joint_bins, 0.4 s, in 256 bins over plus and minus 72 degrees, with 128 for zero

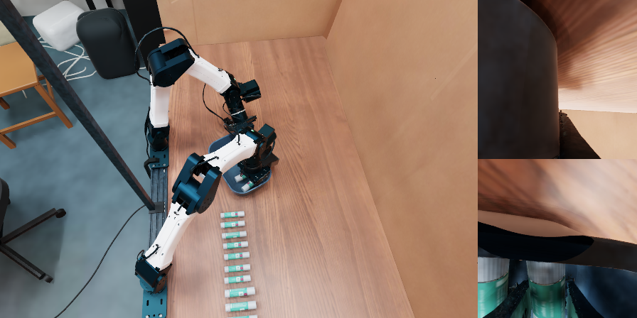R joints 46 139 115 -66 8 10, 344 68 19, 10 -11 -99, 57 -81 14, 22. L joints 14 105 55 -31 49 -111, 342 207 58, 28 -70 -66, 87 47 -13, 4. Camera 242 -423 1034, 5 50 -87, 99 -10 -1

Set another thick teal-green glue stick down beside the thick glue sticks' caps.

127 121 139 115 125 127 49 128 128 128 128 128 128 0
